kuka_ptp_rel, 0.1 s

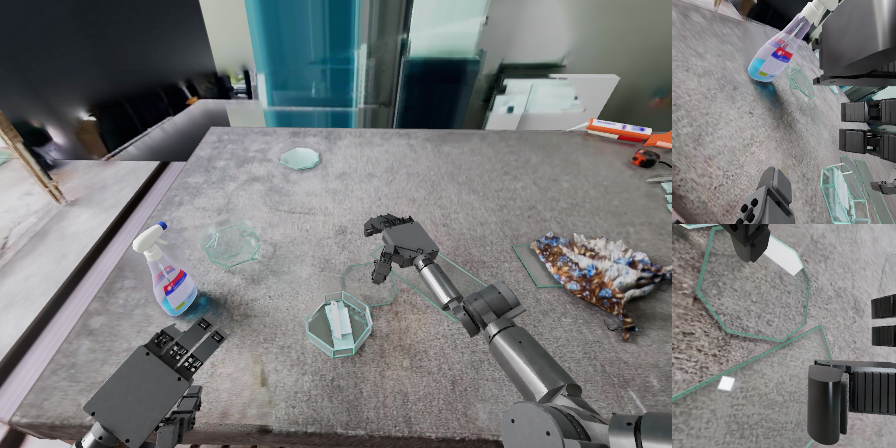R joints -70 118 -81 53 120 -20 32, 613 -116 76, 11 35 -93, -98 19 -5, 123, tips -60 -28 152, -101 -167 146, -77 -188 143, -6 -90 65. L joints -43 -101 -113 112 -127 -77 -28, 304 252 150, 46 -5 -89, 86 -20 46, 69, tips -59 73 136, -70 148 128, -49 175 130, -11 105 32. Torso joints 88. Base. Camera 58 1 730, 72 0 -69, 0 -100 -1

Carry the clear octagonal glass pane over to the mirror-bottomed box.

R: PTP_REL {A1 1.16, A2 0.25, A3 1.73, A4 -1.81, A5 0.33, A6 -1.03, A7 -1.22}
R: GRIP(123.5)
L: PTP_REL {A1 0.60, A2 -0.08, A3 -0.38, A4 0.14, A5 -0.52, A6 -0.22, A7 0.08}
L: GRIP(71.4)
